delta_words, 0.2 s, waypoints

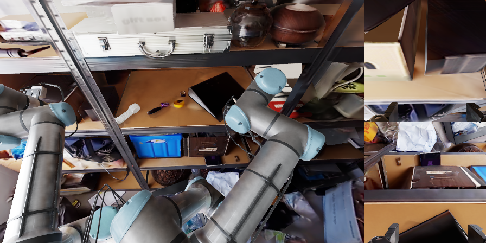R 238 521 507, -1 89 45, -100 0 -1, 88. L -547 517 490, 1 88 48, 100 -2 1, 88. Camera 637, -2 74 67, 100 2 0

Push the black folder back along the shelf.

R left 3 down 8 away 7 tipaway 2 ccw 3 tipleft 1
